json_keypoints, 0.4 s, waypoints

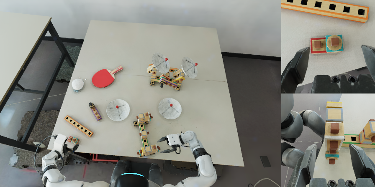R 229 -120 144, -25 83 -50, 96 29 0, 51. L 236 400 53, 68 -22 -71, -27 -96 4, 83. Camera 65 -12 1050, 47 2 -88, 6 -100 1
{"right": {"points": [259.6, -219.7, 204.5, 195.5, -130.7, 144.3, 263.0, -110.3, 143.9]}, "left": {"points": [155.1, 425.9, 137.9, 222.4, 350.2, 55.5, 249.8, 449.4, 51.1]}}

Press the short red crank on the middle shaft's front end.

{"right": {"points": [259.9, -221.1, 204.7, 195.4, -132.2, 144.4, 264.3, -111.6, 144.0]}, "left": {"points": [153.8, 433.3, 136.7, 222.8, 361.5, 52.0, 247.9, 462.0, 50.6]}}
